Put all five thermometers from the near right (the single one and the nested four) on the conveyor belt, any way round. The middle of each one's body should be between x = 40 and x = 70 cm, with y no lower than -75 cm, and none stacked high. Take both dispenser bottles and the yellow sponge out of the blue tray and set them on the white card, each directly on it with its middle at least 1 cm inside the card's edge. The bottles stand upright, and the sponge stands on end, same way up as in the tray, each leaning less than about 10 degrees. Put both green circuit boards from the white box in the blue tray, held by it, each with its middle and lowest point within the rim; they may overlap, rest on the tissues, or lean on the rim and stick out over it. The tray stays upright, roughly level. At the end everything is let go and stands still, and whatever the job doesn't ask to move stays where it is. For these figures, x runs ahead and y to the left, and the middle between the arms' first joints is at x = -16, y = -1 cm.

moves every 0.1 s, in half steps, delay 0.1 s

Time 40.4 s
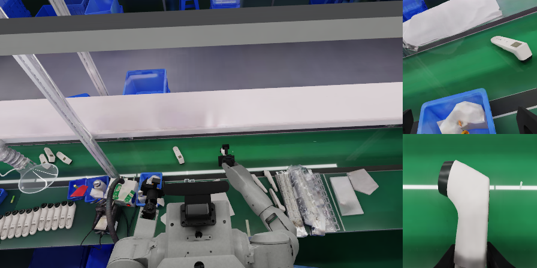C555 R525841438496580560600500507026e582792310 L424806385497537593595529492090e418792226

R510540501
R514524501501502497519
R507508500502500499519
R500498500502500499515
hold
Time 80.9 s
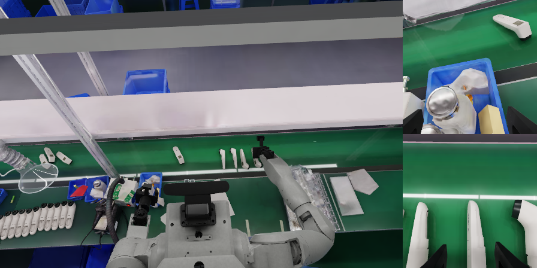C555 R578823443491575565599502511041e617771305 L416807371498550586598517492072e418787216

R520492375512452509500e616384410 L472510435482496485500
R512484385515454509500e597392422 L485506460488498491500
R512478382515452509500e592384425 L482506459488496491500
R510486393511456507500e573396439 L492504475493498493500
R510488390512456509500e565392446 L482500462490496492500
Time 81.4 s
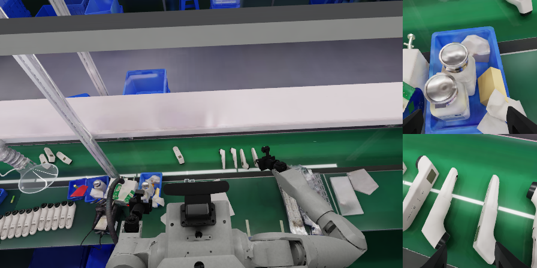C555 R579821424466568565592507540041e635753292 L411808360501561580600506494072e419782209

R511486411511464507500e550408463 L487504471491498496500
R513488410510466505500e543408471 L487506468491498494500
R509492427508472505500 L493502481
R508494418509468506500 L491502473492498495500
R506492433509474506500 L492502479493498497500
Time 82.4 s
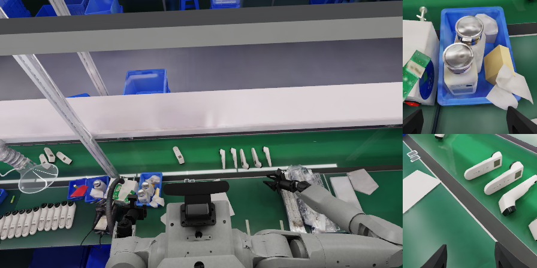C555 R580811386422544545551503586041e650716285 L405809351502567574600501497072e420778204

R515494409509466506500
R509494443508478505500
R503496475504490502500
R502500492
hold
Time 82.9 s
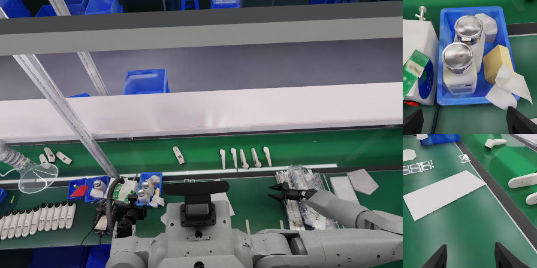C555 R582809369412537528530499595041e651706287 L406809351502567574600501497072e420778204

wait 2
L500518512502492499495
L498536524504484500494
L500554538506478499500
L494558544506474499500
L492548545503484501500
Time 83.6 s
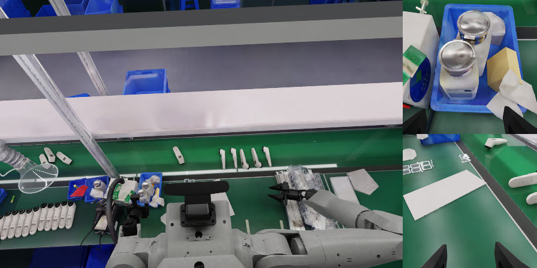C555 R582809369412537528530499595041e651706287 L406817355495565576600500507066e428783208

L497540544
L492532545
L488532545
L490528541
L492526537
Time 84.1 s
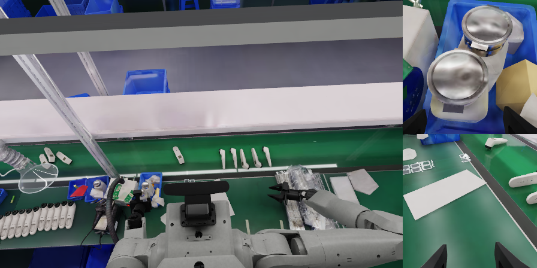C555 R582809369412537528530499595041e651706287 L405827365491565575599499512066e432790218

L495514522501500502470
L496504509501500502470
L499500503501500502484
L499500503501500502485
L499500503501500502485e487498498
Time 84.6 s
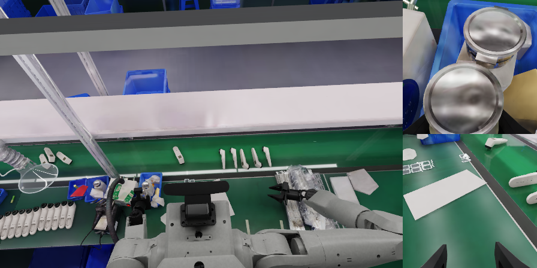C555 R582809369412537528530499595041e651706287 L404829369490565575599500513052e431792222

Le487498498
hold
hold
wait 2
L499470498
L500442496
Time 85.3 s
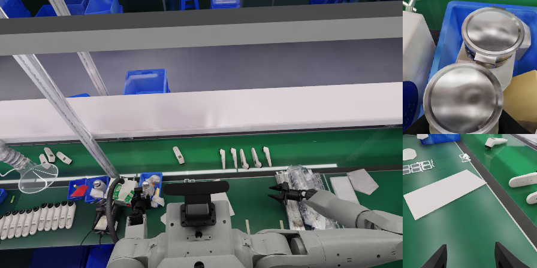C555 R582809369412537528530499595041e651706287 L404829369490565575599500513052e430792222

L501402495
L494380494
L513384494503506501490
L536396494503512501490e463494497
L575444492502534499490e411476482
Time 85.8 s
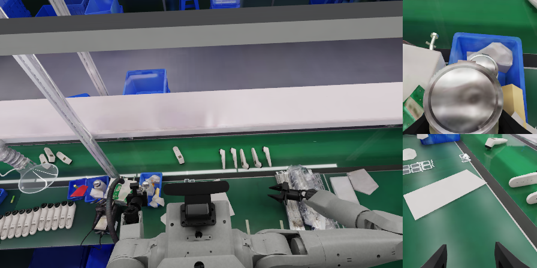C555 R582809369412537528530499595041e651706287 L405807367492565576599500511052e427791221

L607482491502556499490
L628512483498568501490e343450488
L645518480498574504490e334450512
L666516480499582503490e328454544
L684514479501590502490e326460576
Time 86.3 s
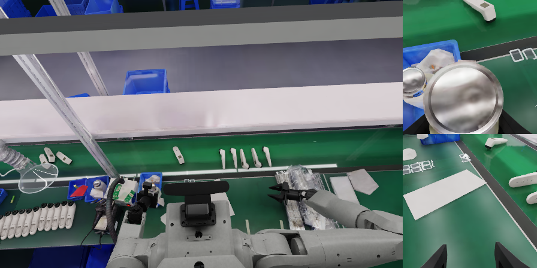C555 R582809369412537528530499595041e651706287 L427803366519564574597499476052e406785220

L695518477501592502490e336470607
L704520474500594504490e354482636
L708526472500584504490e397502643
L703528472502574503490e441520641
L696530476503560505490e485536633
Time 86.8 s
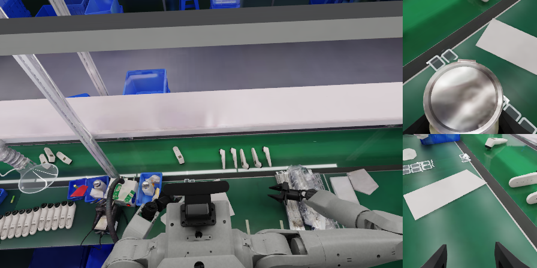C555 R582809369412537528530499595041e651706287 L461807362552564556575498433052e385783235

L699532477504554502490e517548631
L704532476503552501490e541554628
L707530479503548501490e560558629
L705526483503546501490e576560632
L705524483503548501490e586556633
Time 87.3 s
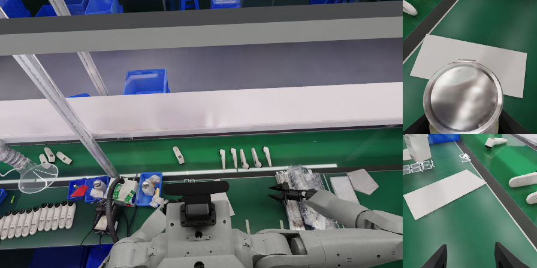C555 R582809369412537528530499595041e651706287 L493814357566565538551498414052e388790254

L679528489504540500490e582546614
L651532494504532500490e579538595
L599542501504518500490e557524554
L541544510
L498540513
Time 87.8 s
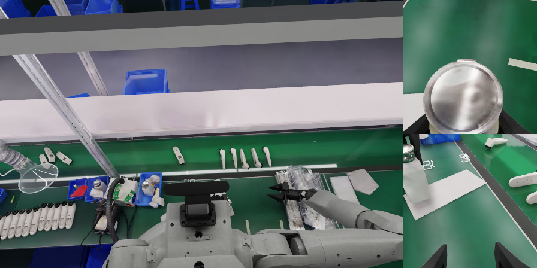C555 R582809369412537528530499595041e651706287 L525823353574564522529499404052e402798271

L494540506
L497522499498500501522
L502502499499500498522
L500498500500500500516
hold
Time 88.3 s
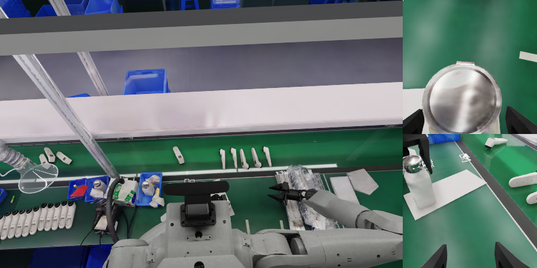C555 R582809369412537528530499595041e651706287 L524829354573564523530500404071e402798271

hold
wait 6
L480482494
L458464488
L429442480
L412438474
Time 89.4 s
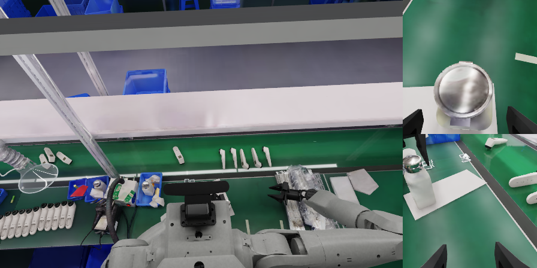C555 R582809369412537528530499595041e651706287 L519823353574564523530501405072e397796270

L403438472
L400442474
L383470501498508513500
L371494523498516524500
L357504550500518531500
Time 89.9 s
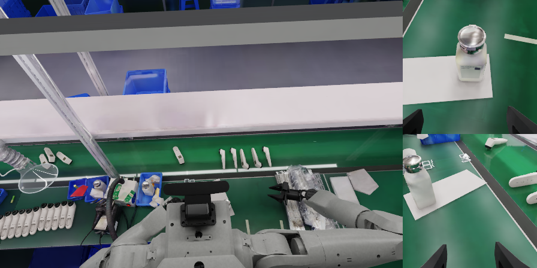C555 R582809369412537528530499595041e651706287 L498809349573565521528500404072e379786265

L348498565502516529500
L342500564501516528500e405406551
L343502561501516528500e415404541
L344504560502516529509
L349502560502516529509
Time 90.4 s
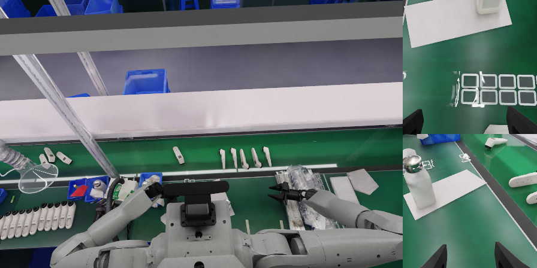C555 R582809369412537528530499595041e651706287 L462810360558581508510502401074e356765278

L355500558501516528505
L357500557501516528500
L358502556501516528500
L360500555501516525500
L369498554502514522500
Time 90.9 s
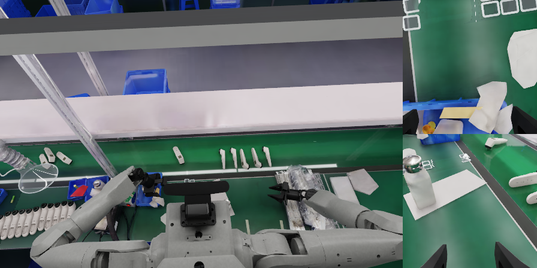C555 R582809369412537528530499595041e651706287 L428810373539592499493502400080e345748285

L377500547500514523500
L409500535499510517500
L438498526500506512500
L471498513
L488502503
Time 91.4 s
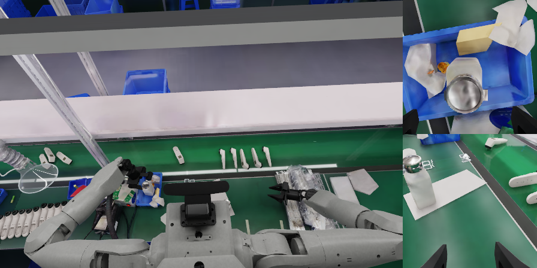C555 R582809369412537528530499595041e651706287 L405810381525597497484501401080e343742288

L497502499
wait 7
L501522502
L505542504
L511556503
L522558501
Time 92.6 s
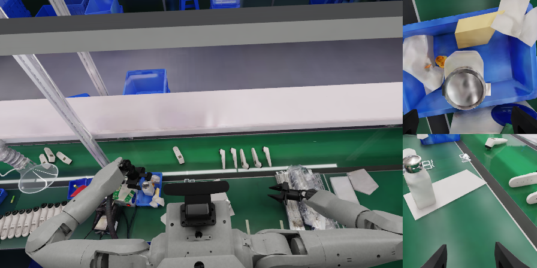C555 R582809369412537528530499595041e651706287 L403814382523597496484500401080e343744289

L522556498
L520556495
L518550496
L518544496
L513526499501500497460
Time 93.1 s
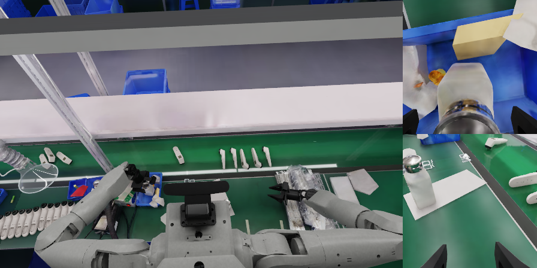C555 R582809369412537528530499595041e651706287 L407827382523597496484500401080e347750290

L509512499501500497460
L504504500500500500471
L503502498500500500489
L503500501500500500489
L504502500500500500489
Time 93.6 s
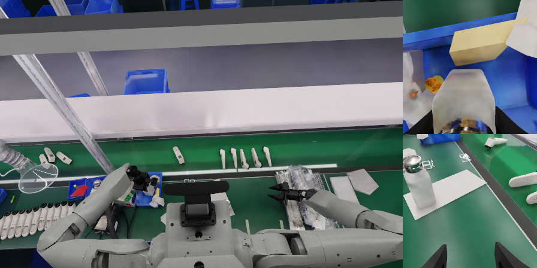C555 R582809369412537528530499595041e651706287 L408829382524597496483500401048e348751290

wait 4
L500472500
L500444500
L498406501
L490380506
L507376512505502501490
L530388507505504501490
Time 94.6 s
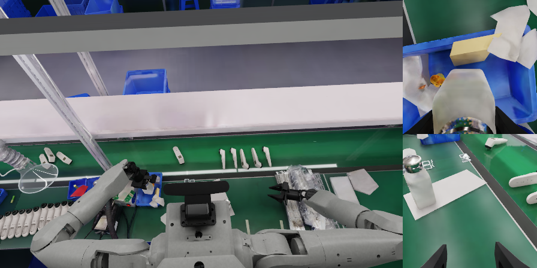C555 R582809369412537528530499595041e651706287 L409813380524597495483499401048e346747290

L585440493502514499490
L625484487501522497490
L649510486501524497490
L657506484500524496490
L648502489501522497490
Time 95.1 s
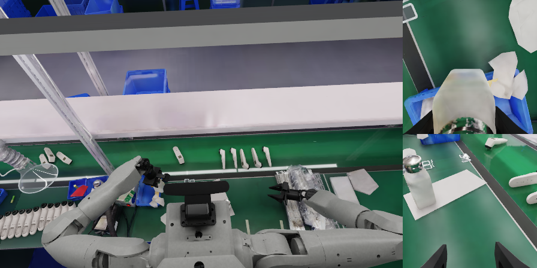C555 R582809369412537528530499595041e651706287 L433806377522597492470499404048e351753299

L643496499505520497490
L642502498505516497490e569538578
L644506490502514496490e571532578
L637508491502514499490
L637510501503510498490
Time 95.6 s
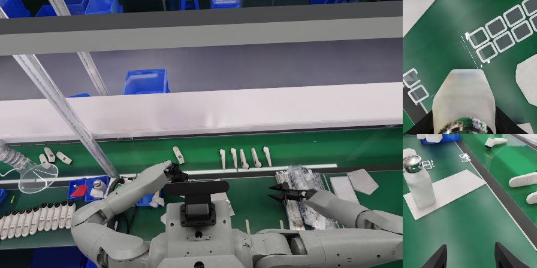C555 R582809369412537528530499595041e651706287 L468811372522597488456499410048e369765315

L640514499503508498490
L645518488499510498490e599522573
L646520486500512500490e600514575
L640512492502512499490
L613512504505508497490
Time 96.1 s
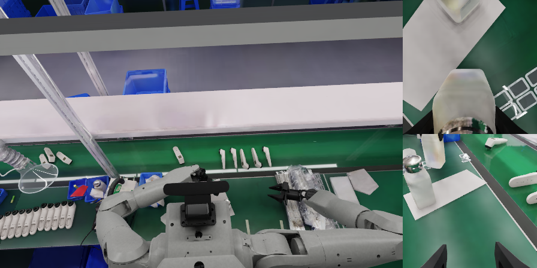C555 R582809369412537528530499595041e651706287 L499818368520597485449497414048e391773329

L590522501503506498490
L547542500
L516554500e514508501
L497546502e498502497
L491534505
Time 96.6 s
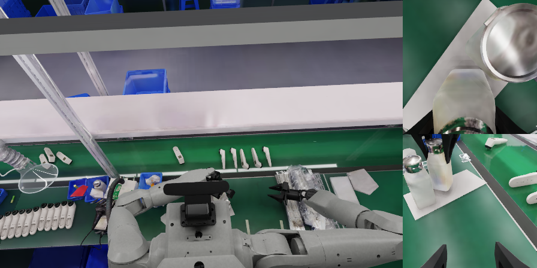C555 R582809369412537528530499595041e651706287 L516826369521597488446501416048e405777334

L495516503498500501526
L497504502500500500526
L496502505500500500518
L497500502
L497500502
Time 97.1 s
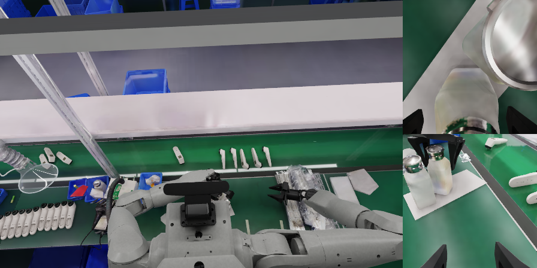C555 R582809369412537528530499595041e651706287 L515829369520597487446500416072e404777333

L497500502
L497500502
L497498502
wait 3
L493474504
L486446508
L474412516
L466390525
L425420523503490501500
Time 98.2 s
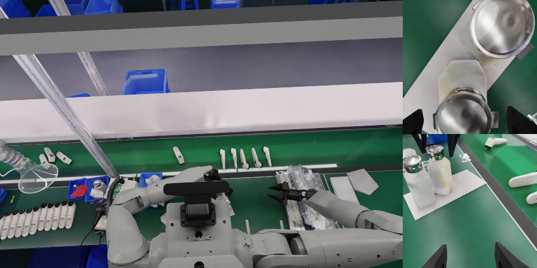C555 R582809369412537528530499595041e651706287 L512818369521597486446499416072e400774335

L387460515503480501500e394456476
L353498505499476503500e371460446
L337512501498474504500e366460427
L332508504499474503500e369460412
L326506503501474502500e371456401
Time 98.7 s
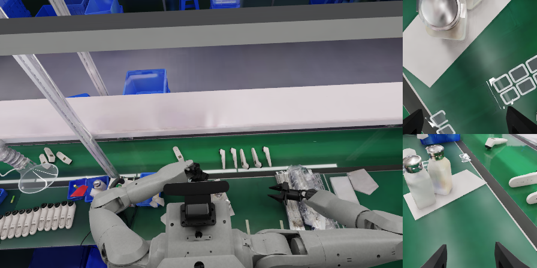C555 R582809369412537528530499595041e651706287 L488809373523597490457500410072e380765329

L316514502499472503500e374452390
L307522499498470501500e379448379
L301528497498468501500e385442373
L296534496498466504500e392436374
L293538495498468504500e401428376
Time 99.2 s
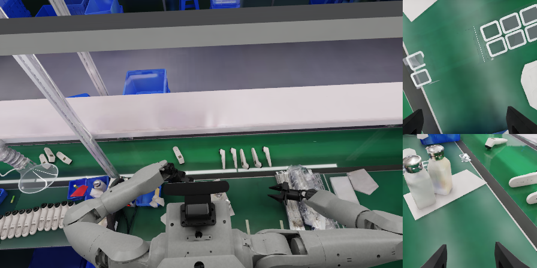C555 R582809369412537528530499595041e651706287 L457811376525597495474501403072e359757311

L293540495498468504500e412424383
L302540494498470504500e425424396
L312542495498470504500e437426409
L357534492498478504500e456444436
L402526490496486505500
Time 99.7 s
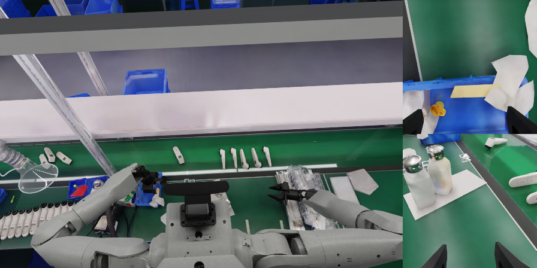C555 R582809369412537528530499595041e651706287 L420817377526597500495501400072e344744292

L463514492498494501500
L501504495
L505502497
L503500498
hold
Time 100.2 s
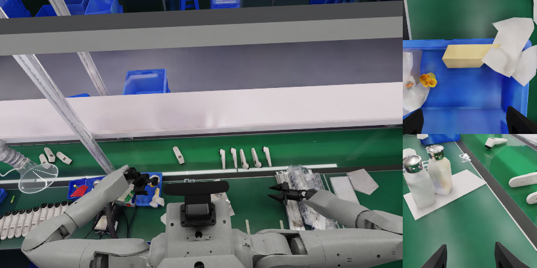C555 R582809369412537528530499595041e651706287 L411820376524597500500500400072e342741287

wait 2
L513520499
L526540500498498501500
L536554501
L537562496499498498500
L528556497
L521552499
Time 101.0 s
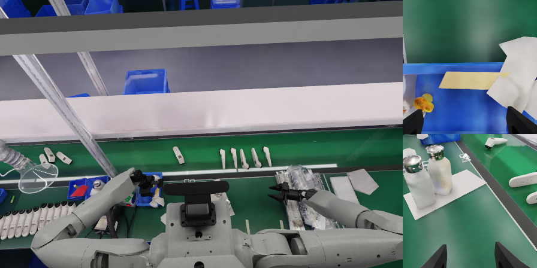C555 R582809369412537528530499595041e651706287 L418829376525597501500501400072e345747289

L517546501
L516546500
L511536491497500502474
L506516491496500500474
L500502500500500500486
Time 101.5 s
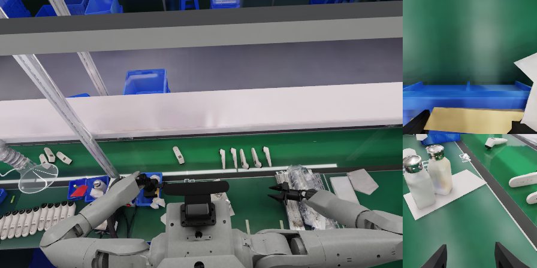C555 R582809369412537528530499595041e651706287 L421838376525597501501501400055e349753290

L498500504
hold
hold
L497500499498500501506
hold
hold
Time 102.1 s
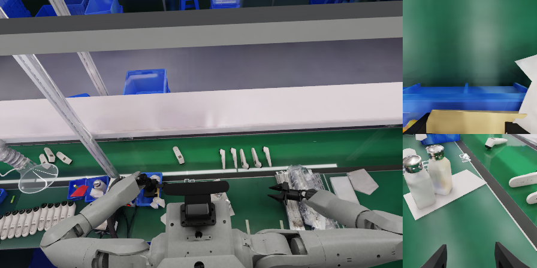C555 R582809369412537528530499595041e651706287 L422838376525597500501500400050e349753290

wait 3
L494474501
L490446504
L482408509
L474382516
L497386518505504501500
